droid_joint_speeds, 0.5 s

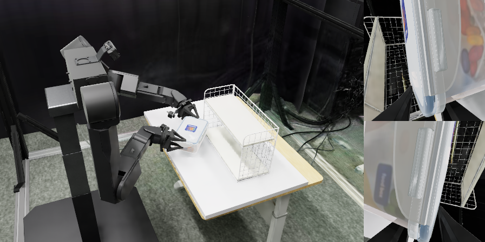R joints 0 3 47 -100 71 16 70, 360 -36 90, 89 -31 -32, 31 -8 95, 38. L joints 31 -33 -47 74 -58 -4 40, 494 113 94, 37 -87 -34, -13 31 -94, 37. Camera -118 -1215 1084, 31 76 -57, 93 -37 0

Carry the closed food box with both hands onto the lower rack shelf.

[0.00, 0.00, 0.00, 0.01, 0.01, -0.02, 0.00, 0.66, 0.00, 0.00, 0.00, -0.01, 0.01, 0.01, 0.01, 0.68]
